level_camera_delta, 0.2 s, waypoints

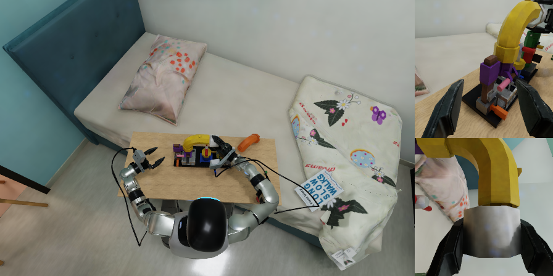R 46 917 495, -72 -3 70, 4 -100 -1, 54. L -208 964 447, 78 0 63, 63 0 -78, 60. Camera 1226, 2 87 48, 100 -2 0

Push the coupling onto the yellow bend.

R499492502501501502459 L500500500500500500501
